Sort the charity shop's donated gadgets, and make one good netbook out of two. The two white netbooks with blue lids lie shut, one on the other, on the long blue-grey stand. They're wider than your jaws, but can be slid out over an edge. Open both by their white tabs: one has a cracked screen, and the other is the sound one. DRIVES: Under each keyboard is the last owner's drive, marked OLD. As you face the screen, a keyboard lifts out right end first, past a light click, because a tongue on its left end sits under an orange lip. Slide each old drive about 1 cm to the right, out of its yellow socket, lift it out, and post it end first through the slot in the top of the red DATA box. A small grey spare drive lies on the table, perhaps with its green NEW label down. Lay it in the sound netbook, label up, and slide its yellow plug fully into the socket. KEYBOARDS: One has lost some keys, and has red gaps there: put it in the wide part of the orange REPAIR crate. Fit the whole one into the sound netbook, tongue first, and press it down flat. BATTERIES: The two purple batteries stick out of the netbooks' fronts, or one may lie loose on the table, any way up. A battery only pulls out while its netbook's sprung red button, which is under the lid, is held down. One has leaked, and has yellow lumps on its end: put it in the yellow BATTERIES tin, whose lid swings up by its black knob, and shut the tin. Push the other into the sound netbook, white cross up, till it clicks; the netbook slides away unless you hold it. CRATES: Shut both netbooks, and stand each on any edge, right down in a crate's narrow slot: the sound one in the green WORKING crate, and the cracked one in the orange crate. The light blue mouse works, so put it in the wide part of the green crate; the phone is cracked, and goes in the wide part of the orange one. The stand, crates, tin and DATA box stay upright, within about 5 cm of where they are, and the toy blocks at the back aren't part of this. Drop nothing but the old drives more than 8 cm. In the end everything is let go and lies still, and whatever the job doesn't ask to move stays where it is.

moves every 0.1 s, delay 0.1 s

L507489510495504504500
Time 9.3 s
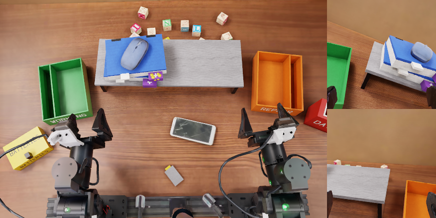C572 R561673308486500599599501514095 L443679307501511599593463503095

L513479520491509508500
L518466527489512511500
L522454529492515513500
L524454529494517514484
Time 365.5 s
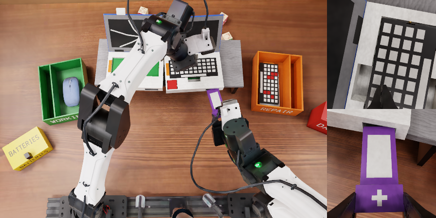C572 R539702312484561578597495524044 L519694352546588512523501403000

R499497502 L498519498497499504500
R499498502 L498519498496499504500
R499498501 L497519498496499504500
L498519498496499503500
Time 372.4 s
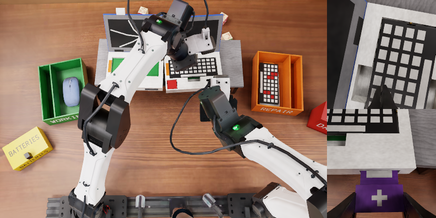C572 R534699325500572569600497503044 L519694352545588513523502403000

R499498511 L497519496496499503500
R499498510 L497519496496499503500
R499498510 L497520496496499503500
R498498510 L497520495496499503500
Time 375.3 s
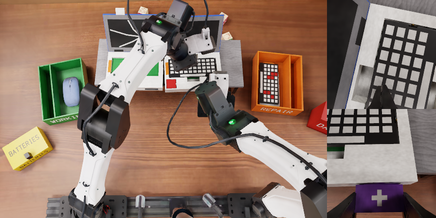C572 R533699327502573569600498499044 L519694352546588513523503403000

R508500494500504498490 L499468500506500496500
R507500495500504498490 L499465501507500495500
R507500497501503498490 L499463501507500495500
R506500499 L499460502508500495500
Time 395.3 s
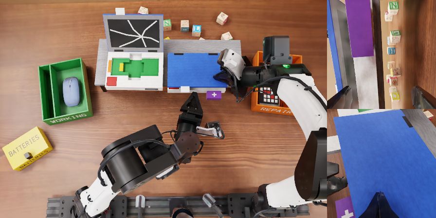C572 R534689336428563528537500593000 L520702325525512596493599489064

R500526496497500498500 L501483500502499496500
R501521497496500498500 L502491505
R501516498496500499500 L503498511
R501504498499500500500 L505500516
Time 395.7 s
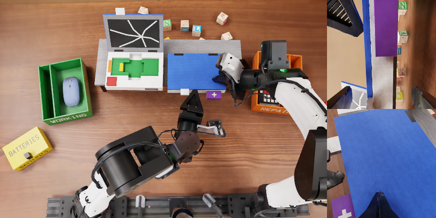C572 R534692336428563529536498593000 L520698325524510597497600491064

R501492498502500501500 L508499520
R510482498504500502500 L507502522
R519472499506500503500 L507506522
R530473500505500503500 L506510516
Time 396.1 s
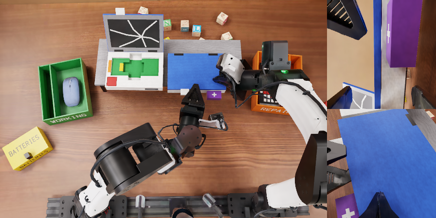C572 R535689334428563530536496593000 L521696330522508597499600492064

R537476506505500502500 L505512510499503503500
R535477509506499502500 L505512506499503503500
R523482510507498502500 L505511505499502503500
R519487509505498502500 L504511506499502503500
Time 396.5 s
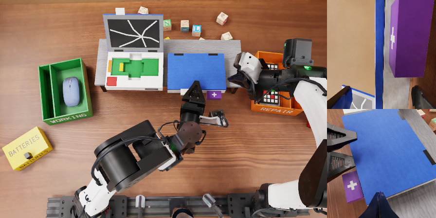C572 R545684333428562532537495593000 L522696332523508597500600492064

R518490507502498502500 L503511506499501503500
R520491509 L502508505
R519493509502500502500 L502504503
R516494508502500502500 L501501501
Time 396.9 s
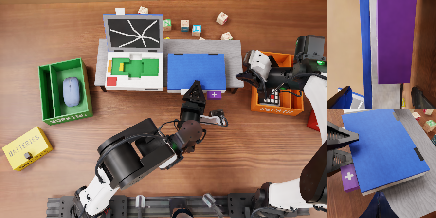C572 R550681333428561532535493593000 L522698333524509597498600491064

R514495508 L500502501
R513495508 L500502500
R514496508
R514495508
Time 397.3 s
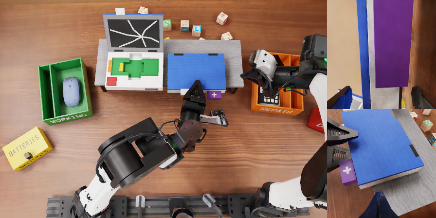C572 R553680333428561532535492594000 L523699333524509597497600491064

R512496508
R509497508
R507497507500501503500
R506498507499501503500
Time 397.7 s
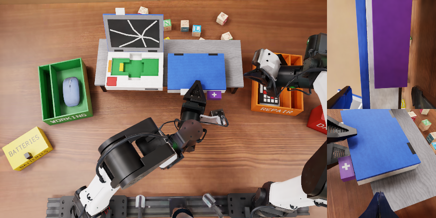C572 R555680333428561532534491594000 L523699333524509597497600491064

R506498507499502503500
R506498507499502503500
R505498505
R502498503
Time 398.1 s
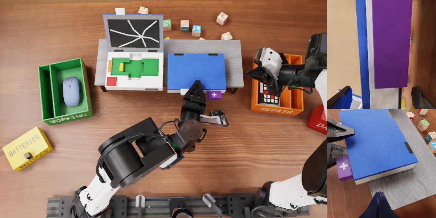C572 R556679335427560533535492593000 L523699333524509597497600491064

hold
hold
hold
hold
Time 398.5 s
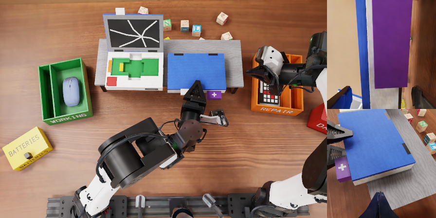C572 R556679335426559533535492593000 L523699333524509597497600491064

L500500500500501500460
L500500500500500500460
L500500500500500500460
L499503499499500501468
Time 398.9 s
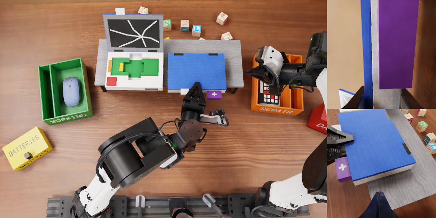C572 R556679335426559533535492593000 L523698333524508597498600492032

L499503499499500501468
L499502499499500501468
L499494500501500499490
L499485500503501498490
L499477500504501497490
L499469500506501495490
L499461500508501494490
L500453500509501492490
L500455500509501492490
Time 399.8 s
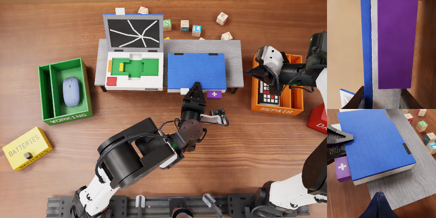C572 R556679335426559533535492593000 L523697333524508597498600493032

L500459500508501492490
L499462500507501492490
L499463500507501492490
L499463500507501492490
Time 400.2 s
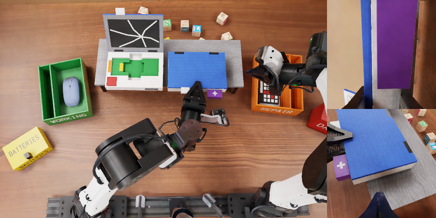C572 R556679335426559533535492593000 L523695333525507597497600494032

L499463500507500492490
L500467501506500492490
L500478501504500495490
L500491501
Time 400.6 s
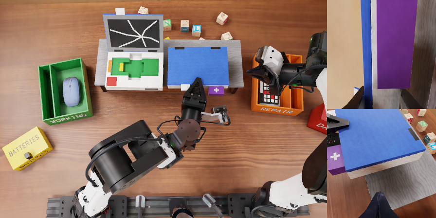C572 R556679335426559533535492593000 L523688333525501597503600499032

L500498501
hold
hold
L489489498497495496490
L478479495495491493490
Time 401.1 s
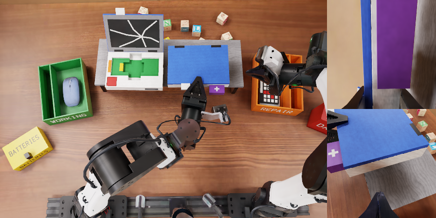C572 R556679335426559533535492593000 L523686333525500597503600499032

L472472493494488490490
L467468492494485487490
L465472491492483487490
L466477491493483487490
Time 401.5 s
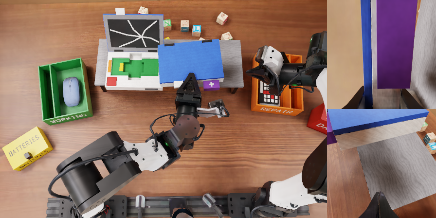C572 R556679335426559533535492593000 L516677332517506598508599492032

L465474491494482485490
L466473490493482485490
L470470492495483484490
R489503498505501497500 L472459494498481481490
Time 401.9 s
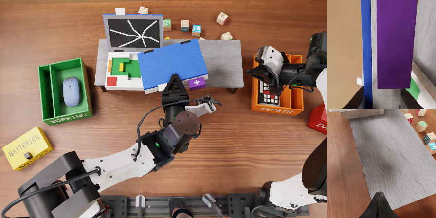C572 R556679335426559533535492593000 L504672328502518598513597481032

R478506497510502494500 L472455494498480480490
R472507489508503493500 L472458494499481481490
R464506484507503492500 L470458495501480480490
R465508486508504491500 L467459495500479481490
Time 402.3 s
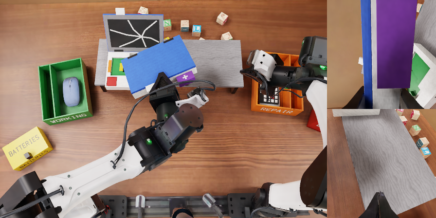C572 R551680336431559542536478591000 L496663325491528596525593475032

R470512485506505492500 L468463497500479483490
R472514486506506492500 L464464500502477482490
R472514488508507491500 L460467500501477483490
R476513488507506491500 L463472501502479485490
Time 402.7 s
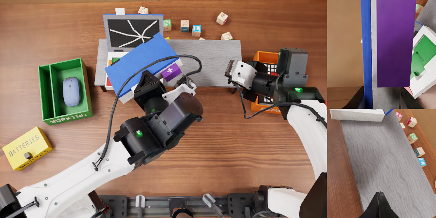C572 R540681334437558551535462586000 L486655323480539590539587471031

R476513488508507491540 L463477502502480485490
R475514490510508490540 L461483503500481486490
R475514490509507490539 L461488503499482489490
R478514491510509490517 L461489503499482490490
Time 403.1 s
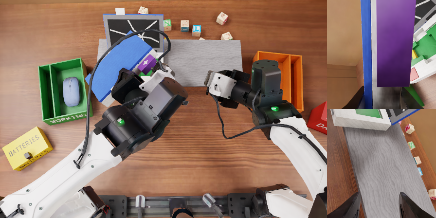C572 R529684332443556559532449580044 L473651322469548582554580474031

R479513492512509489508 L460490503498483490490
R481512491511509490500 L460491503497483492490
R483512492511509489500 L459490503497484492490
R482513494512510489500 L459491504496484492490
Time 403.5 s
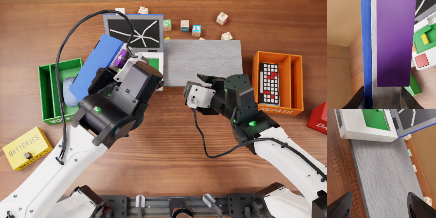C572 R518685330449552568529436571056 L460651323462557573567572479031

R484517494511509489500 L461493503496485493490
R485520493511510488500 L461495504495485493490
R484518493513510487500 L460499505494485493490
R485516492512509487500 L463501506493486495490
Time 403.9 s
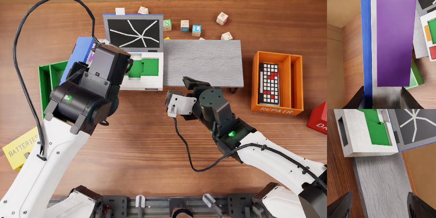C572 R508687329455546577526424560056 L446649323458566563577562486031

R485517492513509486500 L465509510491486495490
R483514493515509486500 L465516513489486494490
R484512493514508486500 L468517513490488495490
R485507494514508486500 L469519514490488495490
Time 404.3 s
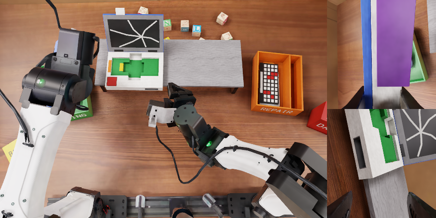C572 R498693326463540584520415549056 L434651325456574551584554495031

R482498497517508488500 L468520515489488494490
R481495498517507489500 L469521516489488494490
R480499496516507488500 L468524516489487494490
R479501495516507487500 L468525516489487493490
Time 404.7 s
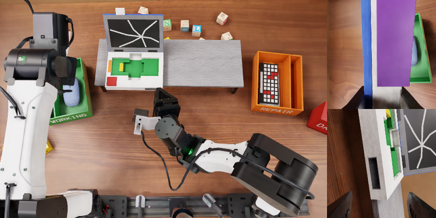C572 R490695325470530590513408536056 L423657329457582538589546502031

R479500494515507488500 L469524515489487494490
R478501493516507486500 L468526514489486493490
R478500493516507486500 L470526514489486493490
R480502492515507486500 L471525513490487493490
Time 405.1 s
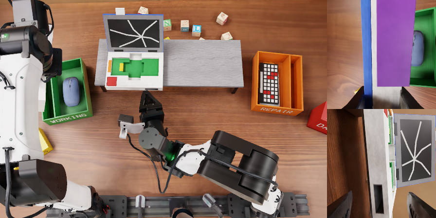C572 R480696324475518595507402520056 L413663333460589524592538510031

R491502493510506488500 L478527510492490495490
R500500494505505491500 L485526507493493497490
R503496496503504495500 L489524505494495499490
R502494496502502498500 L492519505495496500490
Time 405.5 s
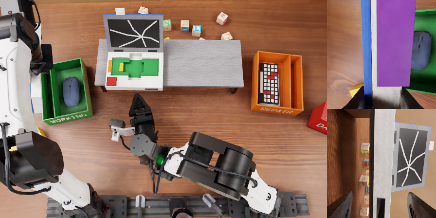C572 R476698324480512597498401511056 L407669336465592516593533516031

R501495495 L493519502495497501490
R500496495 L494521500495497501490
R500496495 L495524499494497501490
R500497496 L496526494492497500490
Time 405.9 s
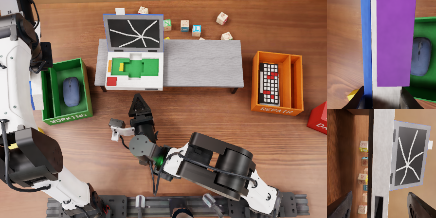C572 R476698323481511598496401510056 L406670338465592518593532518031

R501497498 L496526494492497501490
R501498499 L496525495493497501490
L496523494493497501490
L496519493493497501490
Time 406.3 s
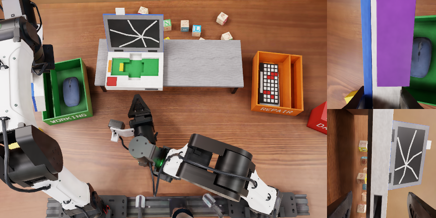C572 R476697323482510598496401510056 L406674338465592518593532518031

L496516494493498501490
L496514494494498501490
L496514494494498501490
L497514495494498501490
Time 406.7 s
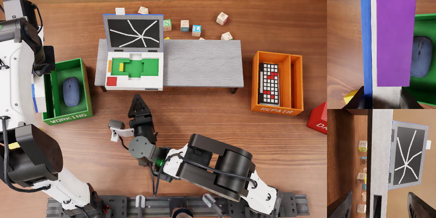C572 R476697323482510598496401510056 L406675338465592516593532518031

L497511497495498501490
L497508497496498502490
L498503497497499502490
L499499497
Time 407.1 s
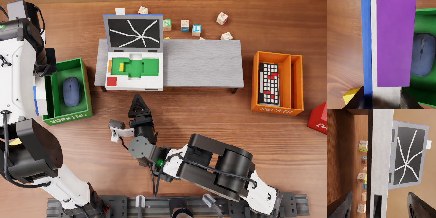C572 R476697323482510598496401510056 L405678337465593512593533518031

L500499499
hold
R500498500
hold
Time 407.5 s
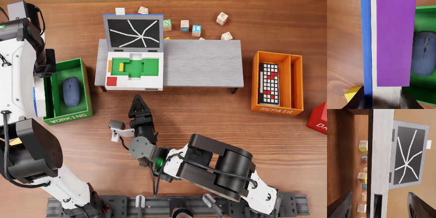C572 R476697323482510598496401510056 L405678337463592511592534518031

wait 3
L499503501
L498507501
L498511502
L498514501501501500490
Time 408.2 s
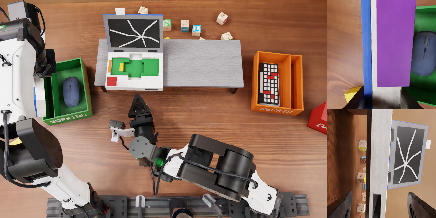C572 R476697323482510598496401510056 L405679337463592511592534518031

L497514501
L497513499
L497507499
L497503499
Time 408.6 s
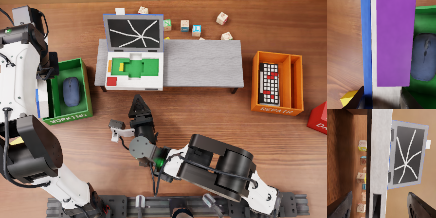C572 R476697323482510598496401510056 L404683337463592511592534519031

L500502500
L504502500
L507502501
L510502502
L512502502
L513502502
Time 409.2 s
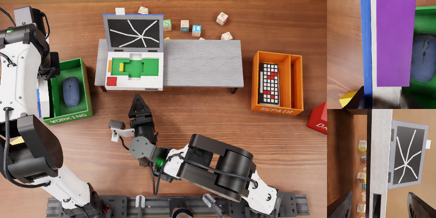C572 R476697323482510598496401510056 L405684338463592512592534519031

L509502501
L505502499
L500503498501499497490
L496505497501500495490
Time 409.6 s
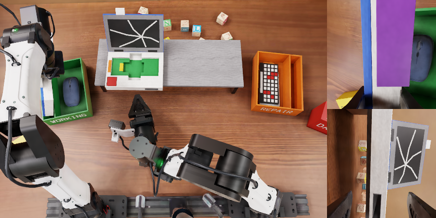C572 R476697323482510598496401510056 L408684339463592513592534519031

L495505497502500492490
L493505497502500490490
L492505499503501489490
L492505499504501488490
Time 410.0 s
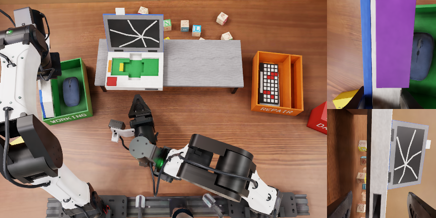C572 R476697323482510598496401510056 L406685337468594512594529520031

L491506500504501488490
L491507500504501488490
L492507501503502489490
L493508501503502490490
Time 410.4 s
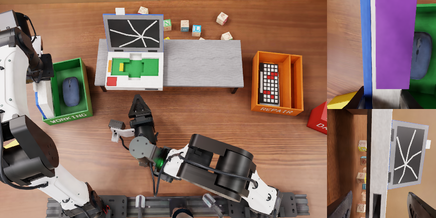C572 R476697323482510598496401510056 L403686336478596515596519521031

L493509501503501491490
L493509501503501491490
L494508502502501492490
L496507502502502494490
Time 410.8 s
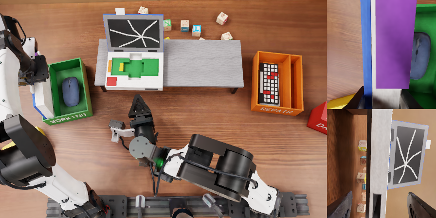C572 R476697323482510598496401510056 L401687336485598516597511521031

L498504503502502496490
L499503503502502497490
L499502503502502497490
L499502503502502497490
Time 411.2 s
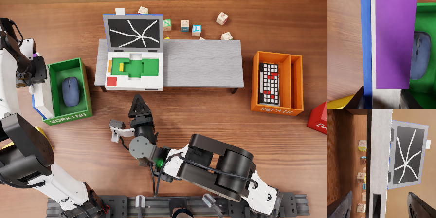C572 R476697323482510598496401510056 L400688336488598516597509522031

L500501503502502498490
L501499503
L501499502
L501499502
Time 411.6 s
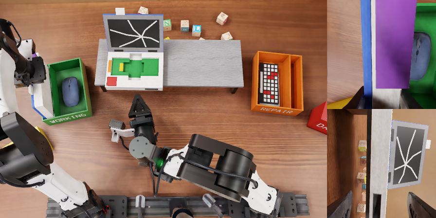C572 R476697323482510598496401510056 L400689336489598517597507521031

L501499502
hold
hold
hold
